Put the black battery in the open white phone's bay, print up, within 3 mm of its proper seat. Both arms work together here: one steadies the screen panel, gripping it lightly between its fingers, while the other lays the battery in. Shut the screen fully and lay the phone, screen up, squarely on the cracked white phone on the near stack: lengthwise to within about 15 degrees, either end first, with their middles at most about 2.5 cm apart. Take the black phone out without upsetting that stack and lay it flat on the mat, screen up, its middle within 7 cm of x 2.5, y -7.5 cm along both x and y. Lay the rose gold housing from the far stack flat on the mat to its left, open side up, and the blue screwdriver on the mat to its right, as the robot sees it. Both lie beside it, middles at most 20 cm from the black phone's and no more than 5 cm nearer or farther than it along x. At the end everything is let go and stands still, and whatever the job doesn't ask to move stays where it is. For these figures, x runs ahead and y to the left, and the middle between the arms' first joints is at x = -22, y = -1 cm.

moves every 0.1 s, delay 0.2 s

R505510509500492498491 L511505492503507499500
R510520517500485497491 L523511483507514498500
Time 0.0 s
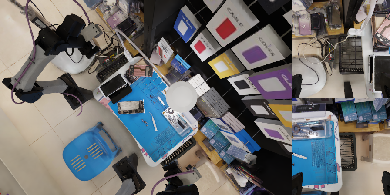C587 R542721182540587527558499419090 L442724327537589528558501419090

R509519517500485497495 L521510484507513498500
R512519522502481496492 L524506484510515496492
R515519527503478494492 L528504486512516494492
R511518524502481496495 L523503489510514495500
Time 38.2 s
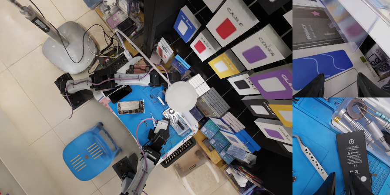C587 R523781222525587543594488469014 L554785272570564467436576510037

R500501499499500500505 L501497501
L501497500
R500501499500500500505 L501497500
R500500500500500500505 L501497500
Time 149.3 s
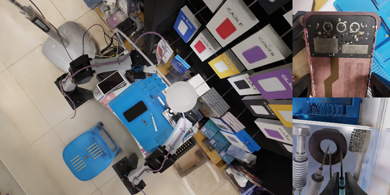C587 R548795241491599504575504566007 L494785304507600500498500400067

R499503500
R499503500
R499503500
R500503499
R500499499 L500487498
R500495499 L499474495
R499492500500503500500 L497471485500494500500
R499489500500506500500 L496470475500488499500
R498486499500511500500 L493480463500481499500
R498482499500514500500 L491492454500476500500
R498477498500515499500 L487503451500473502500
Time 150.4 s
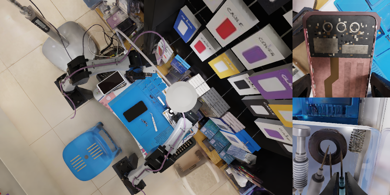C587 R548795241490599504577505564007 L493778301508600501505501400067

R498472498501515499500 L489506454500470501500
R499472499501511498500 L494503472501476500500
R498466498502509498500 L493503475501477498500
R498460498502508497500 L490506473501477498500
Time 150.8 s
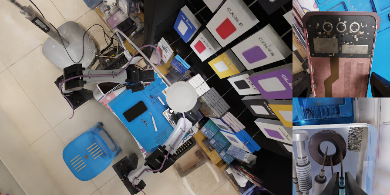C587 R548795240489599503584508553007 L488778285505600502525500403067

R498459499503507497500 L489506477501480498500
R498456499503506497500 L485510474501485499500
R498456499504506497500 L484514475501487498500
R498456500504505496500 L481516476502489498500
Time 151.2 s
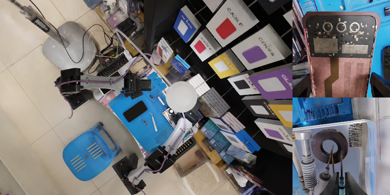C587 R547793239489599502588509547007 L484781277504600503543501410067

R499459501504504496500 L489510483502491498500
R500463502505503496500 L493508486501493497500
R501466503505502496500 L495507489501493497500
R501467504505501495500 L491509489502494498500
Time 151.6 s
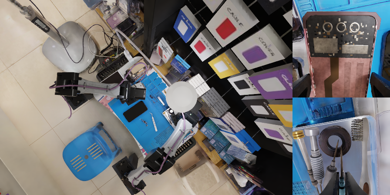C587 R546790238488599501590510543007 L478785270503600504550502413067

R501467504505500495500 L491508489502495499500
R501467504505500495500 L493507489501496498500
R502470504505500496500 L495505492501497498500
R501477504504500496500 L496504495501497498500
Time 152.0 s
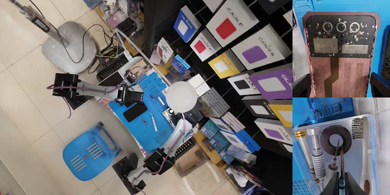C587 R546789238488599502590510542007 L475788267504600504554502416067

R501488503502500498500 L496503494502497499500
R500497501 L495504494502498499500
R501502500 L494504494
R501503500 L496503496
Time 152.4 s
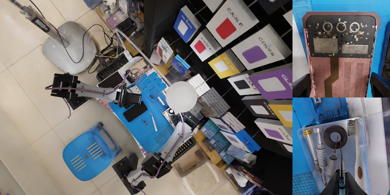C587 R546781239492599506590505542007 L473790265505600504556501417067

R501503500 L499501498
R501503500
R501503500
R501503500
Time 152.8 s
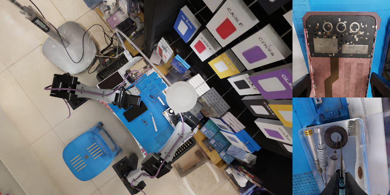C587 R546781239492599506590505542007 L472791264505600504557501418067

R501503500
R501503500
R501503500
R501503500
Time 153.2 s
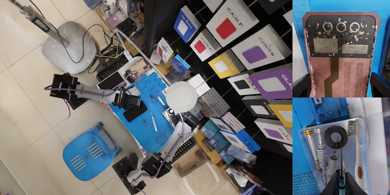C587 R546781239492599506590505542007 L472791264505600505557501418067

R501503500
R501503500
R501503499
R501503499
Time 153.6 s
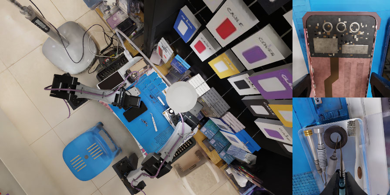C587 R546781240492599506590505542007 L472791264506600506557502418067

R501503499
R501503499
R500503500
hold
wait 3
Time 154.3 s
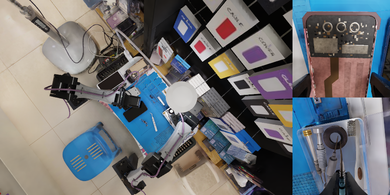C587 R546782240492600506590505542007 L472791264506600506557502418067

R490500491500508500500 L499509500
R480501483500516500500 L499519500
R470499476500523499500 L499522500
R470486479503527496500 L501522500
R473479486506528493500 L502518499
R475481487506529493500 L502515499
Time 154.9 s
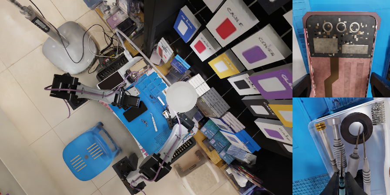C587 R539787231489599501595510529007 L471793264506600506557501418067

R474487485504530495500 L500512500500499502514
R473491483503531496500 L499511500500499502514
R473492482503531496500 L498511500500499502509
R472492482503531495500 L498511500
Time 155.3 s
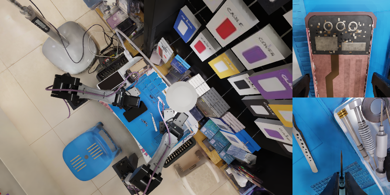C587 R529784225494600504600506503007 L472794264507600506557501418076

R475495486504530495500 L498495500
R476498489504528496500 L498477500
R482500493504524496500 L499467500
R482503495503523496500 L502454499
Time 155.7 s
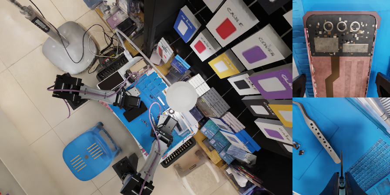C587 R519784218497600505597504475007 L472796264505600506558502418080

R481506497503523496500 L501446499
R483505497503521497500 L499450500
R483507497504522497500 L489452498
R484507498504522496500 L480455496
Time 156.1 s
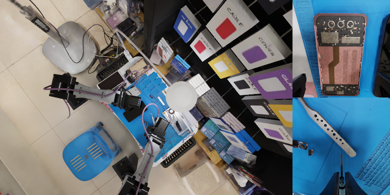C587 R512788215499600504590502456007 L473786263506600506558502418080

R483507499504521496500 L476456494
R490502501504515496500 L478458494
R498497503505511496500 L481464495
R503494503505506496500 L482471497
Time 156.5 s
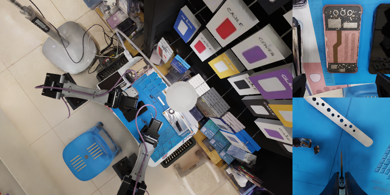C587 R505792214501600503580501441007 L469775262505600506557502418080

R502493502504503497500 L485475497
R501494500503502497500 L488477498
R501494499502501498500 L491478498
R501495500 L492479499
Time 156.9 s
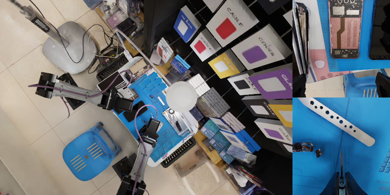C587 R505792214502600504576501435007 L464769260504600506557503418080

R500497500 L493479498
L494479498
L494480498
L496482499
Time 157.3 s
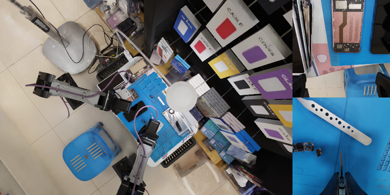C587 R506791214504600506576501435007 L461767260503600506557504418080

L498485500
L500486501
L500487501
L501487501
